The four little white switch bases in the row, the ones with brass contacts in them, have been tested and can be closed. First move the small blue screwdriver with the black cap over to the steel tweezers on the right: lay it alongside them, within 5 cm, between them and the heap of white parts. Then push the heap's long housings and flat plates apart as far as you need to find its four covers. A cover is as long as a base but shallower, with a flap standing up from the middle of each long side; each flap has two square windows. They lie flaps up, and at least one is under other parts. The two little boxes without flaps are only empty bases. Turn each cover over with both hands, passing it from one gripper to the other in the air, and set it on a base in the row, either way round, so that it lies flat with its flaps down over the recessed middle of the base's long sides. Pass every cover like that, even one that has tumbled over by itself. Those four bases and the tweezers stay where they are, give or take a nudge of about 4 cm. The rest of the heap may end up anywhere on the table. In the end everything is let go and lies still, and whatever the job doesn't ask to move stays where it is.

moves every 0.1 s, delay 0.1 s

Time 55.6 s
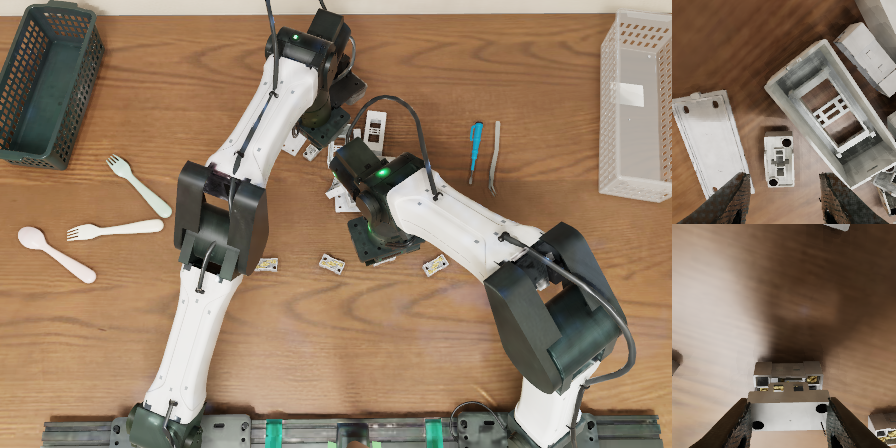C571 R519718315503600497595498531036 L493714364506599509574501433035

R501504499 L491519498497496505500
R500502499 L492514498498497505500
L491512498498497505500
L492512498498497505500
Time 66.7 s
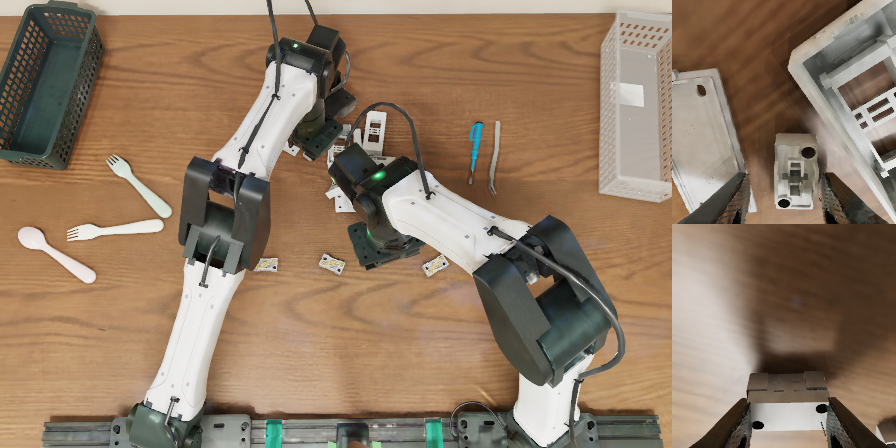C571 R520721313505600494595497531036 L488722363499600502577503436030

L502501497499500499489
L503501497499500498494
L502501497499500498494
L502501496498500498494
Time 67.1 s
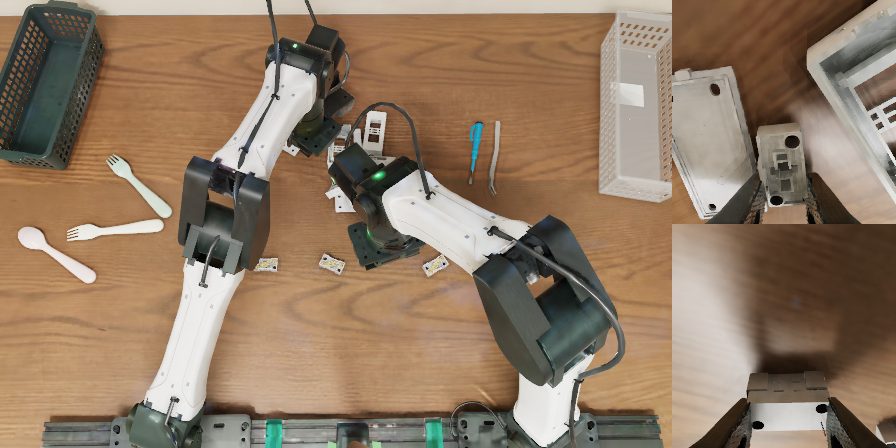C571 R520721313505600494595497531036 L487723363497600503577504436021

L502501496498500498504
L503501497
L503500497
L503500497
L503500497
L504500497
L504500497
L503500497
R500500500499500500519 L504488500501500497500
R500500500499500500519 L505475502504500496500
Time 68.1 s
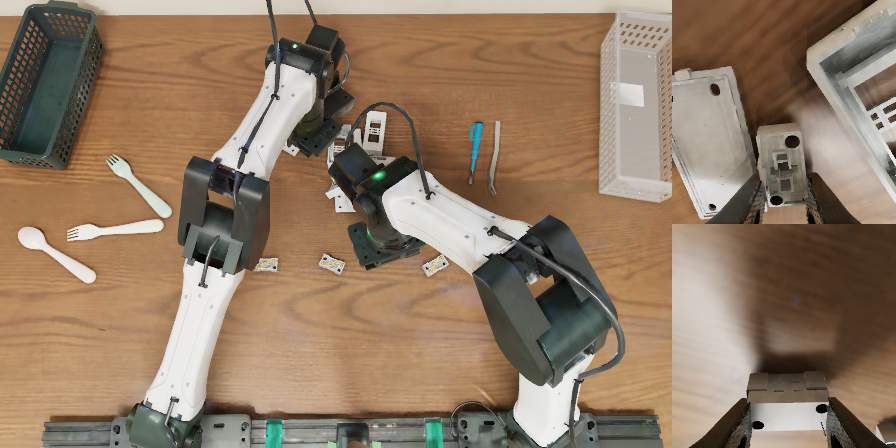C571 R520722313505600494595497531040 L487723363497600503577504436021

R500500500499500500510 L503463495504499495500
L501451488505499494500
L503447491507499493500
R498492503502500501500 L506445495511497488500
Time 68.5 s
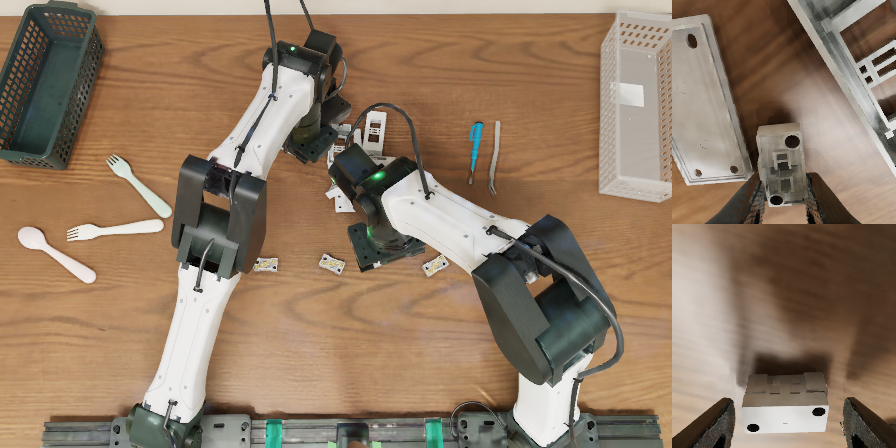C571 R520722313505600494595497531053 L486720358496600500577503436021

R497484505504500503500 L509449496514496483500
R497470505505503505500 L509457492512495481500
R497455504505505507500 L508461492510494481500
R496449505506506509500 L507466496509494483500
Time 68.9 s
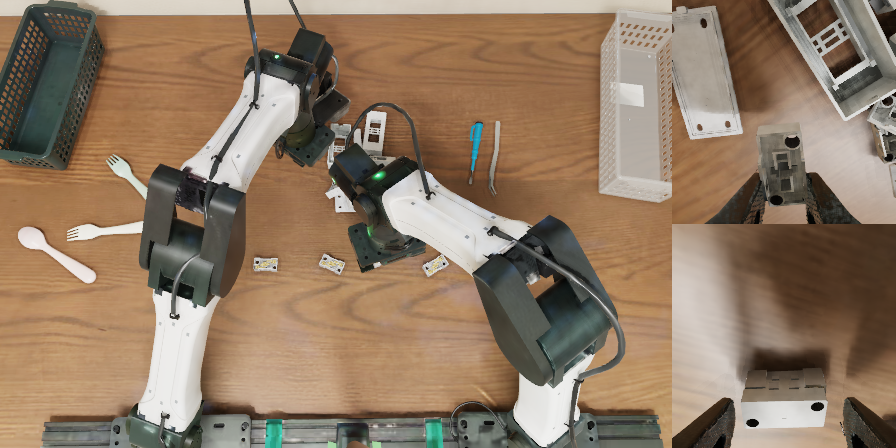C571 R521720312505600493595497531053 L487712355508599510578500438021

R491452511508510514500 L507467495509494481500
R489459514509514518500 L508466494511494479500
R491465512508517520500 L508462491512494477500
R491470509507518521500 L509459491512494476500
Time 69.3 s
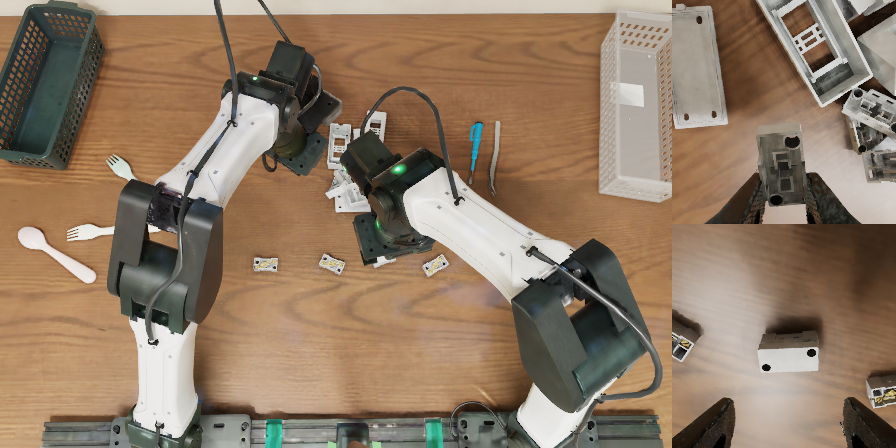C571 R520711313497600496597504524053 L487710352519597516580494441021

R494475503504518521500 L510459490511496476500
R494478502503518522500 L510461489511497476500
R493477502502517522505 L510463488511498475500
R493475502502516523505 L510463487511499475500
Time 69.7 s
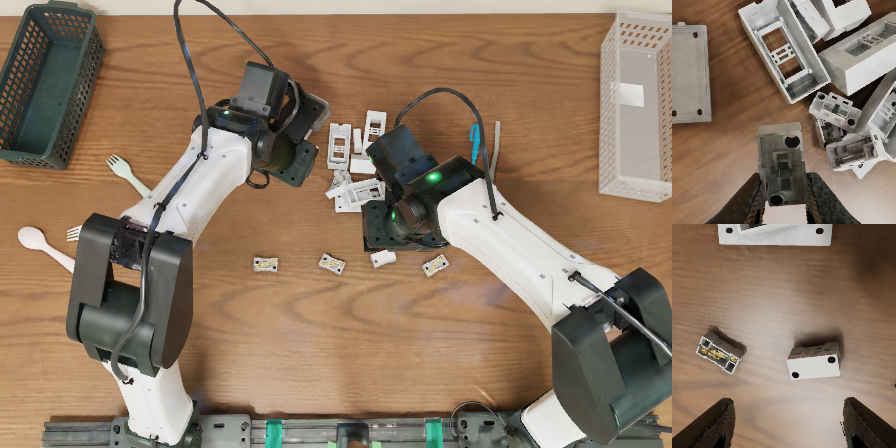C571 R518705316475597507597525505054 L488704347538587530581484444021

R492475503502516523500 L510462487511500476500
R493475502501515524500 L510461486511501476500
R493474501501514524500 L510461485511502476500
R493474501500513525500 L509462484511503476500
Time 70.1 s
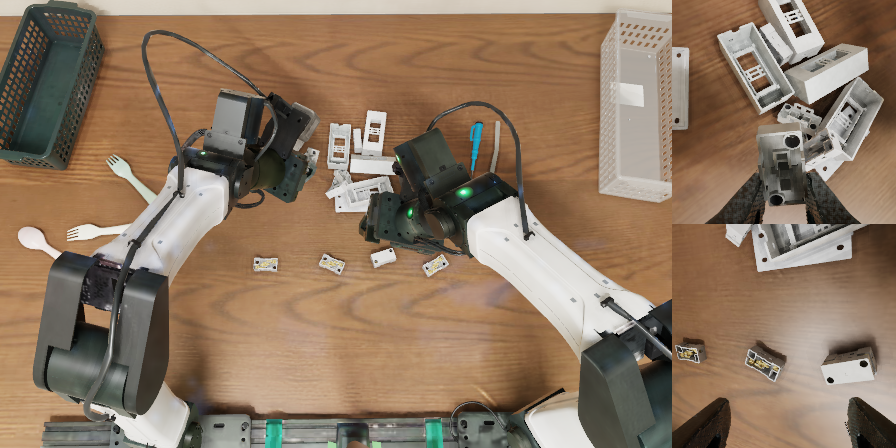C571 R516701317456589515589545492057 L489699343554574539577474442021

R493473501500512525500 L509462484511505477500
R493473501500511526500 L509462483511506477500
R493473500499509526505 L509462482512508478500
R493473499499507527505 L509462480512509479500
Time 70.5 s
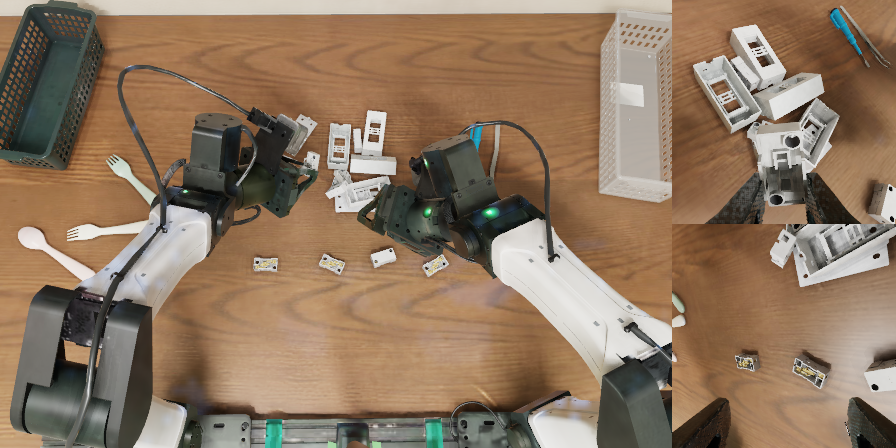C571 R514696319438575524573566483059 L490694339568557546570467437021

R492472499498505527500 L508463479512510480500
R493471498498504527500 L508463478512511480500
R492470498498501527500 L507464477511513481500
R493470497497499528500 L507465476511514482500
